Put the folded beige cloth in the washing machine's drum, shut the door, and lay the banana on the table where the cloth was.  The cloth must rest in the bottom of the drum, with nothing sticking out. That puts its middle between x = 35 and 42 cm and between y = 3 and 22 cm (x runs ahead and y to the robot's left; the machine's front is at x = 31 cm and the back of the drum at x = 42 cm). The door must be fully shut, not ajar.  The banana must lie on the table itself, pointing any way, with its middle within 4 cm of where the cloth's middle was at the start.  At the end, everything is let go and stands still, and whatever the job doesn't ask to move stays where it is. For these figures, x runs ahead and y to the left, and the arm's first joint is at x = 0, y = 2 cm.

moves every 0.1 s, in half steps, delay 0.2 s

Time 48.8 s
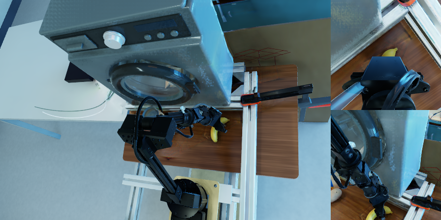C557 R454703318517597514431502573023

R500500500500500500512
hold
hold
hold
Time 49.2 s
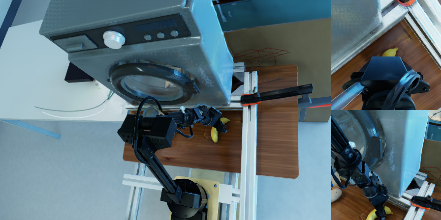C557 R454703318517597514431502573036

hold
R497478497
R494456493
R494440489
R494436483
R495432474
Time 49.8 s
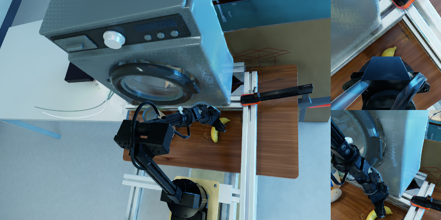C557 R454698318517598514432501574036

R496432466
R498460478
R497488490
R497502490
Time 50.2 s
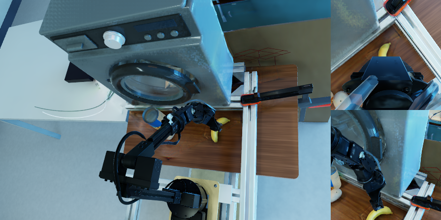C557 R453685314517597516432500573036

R497504490
R499502493
R499502493
R499502493
R500500496
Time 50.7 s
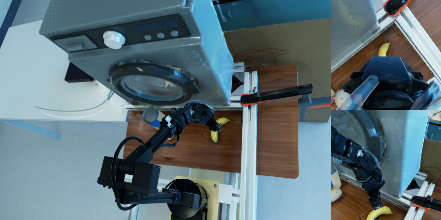C557 R453684314517597516432500573036

hold
hold
hold
hold
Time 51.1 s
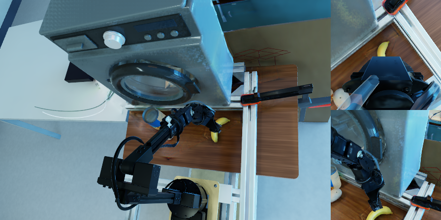C557 R453685313517597515431501573036

hold
hold
hold
hold
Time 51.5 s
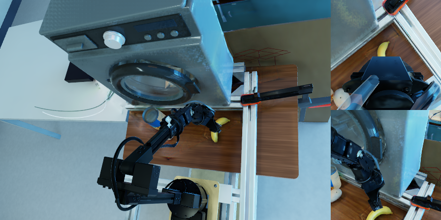C557 R453684313517597515431501573036

hold
hold
hold
hold
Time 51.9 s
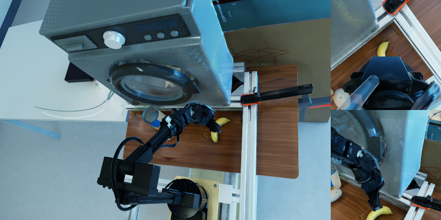C557 R453684313517597515431501573036

hold
hold
hold
hold
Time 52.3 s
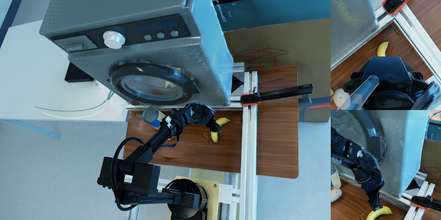C557 R453684313517597515431501573036

done
